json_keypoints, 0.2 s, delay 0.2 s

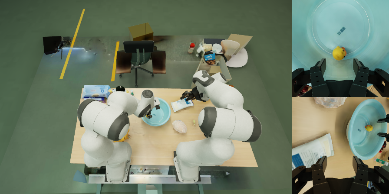R 422 -258 179, -4 55 -84, -5 84 55, 50. L 342 31 82, 0 0 -100, -94 -35 0, 52. Camera -111 44 1237, 46 0 -89, -1 -100 0
{"right": {"points": [426.7, -323.8, 279.0, 423.9, -287.6, 159.4, 420.3, -229.0, 197.8]}, "left": {"points": [342.1, 31.4, 201.8, 307.8, 18.7, 82.0, 375.8, 43.7, 81.7]}}

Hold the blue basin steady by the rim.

{"right": {"points": [381.7, -246.0, 276.2, 380.1, -227.5, 153.2, 376.9, -168.0, 179.5]}, "left": {"points": [342.1, 31.4, 202.0, 308.0, 18.7, 82.0, 375.9, 43.8, 81.9]}}
